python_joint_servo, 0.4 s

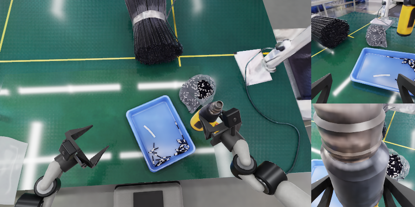R joints -42 82 -63 -121 69 -5 8, 481 -235 275, 84 35 -42, 38 -93 0, 60. L joints 28 49 21 -140 35 18 -41, 436 146 242, 60 -77 -22, -80 -60 -6, 88. Camera 340 -22 852, 32 -6 -95, -8 -100 3
right.servo_j([-0.737, 1.434, -1.093, -2.104, 1.199, -0.088, 0.134])
right.gripper.move(0.060)
left.servo_j([0.494, 0.857, 0.359, -2.449, 0.609, 0.306, -0.708])
left.gripper.move(0.088)

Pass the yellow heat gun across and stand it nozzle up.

right.servo_j([-0.766, 1.314, -1.075, -2.109, 1.131, 0.007, 0.075])
right.gripper.move(0.019)
left.servo_j([0.308, 0.821, 0.058, -2.387, 0.490, 0.275, -0.590])
left.gripper.move(0.090)
